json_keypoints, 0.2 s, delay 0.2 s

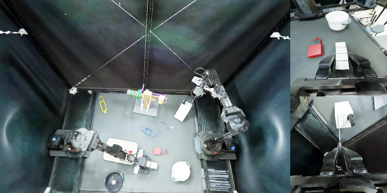R 335 -382 213, -10 2 -99, 59 81 -5, 10. L -137 -53 21, -21 -84 -50, -97 24 0, 36. Camera -205 21 1227, 44 -2 -90, 1 -100 3
{"right": {"points": [347.7, -383.8, 332.7, 326.5, -393.9, 214.0, 344.4, -369.5, 212.6]}, "left": {"points": [-112.5, 47.6, 81.1, -164.7, -46.7, 21.3, -110.3, -60.1, 21.3]}}

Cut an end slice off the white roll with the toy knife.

{"right": {"points": [319.1, -349.1, 357.6, 287.1, -362.1, 242.2, 301.9, -349.2, 238.4]}, "left": {"points": [-112.6, 47.5, 81.3, -162.6, -47.3, 21.5, -112.5, -59.7, 21.5]}}
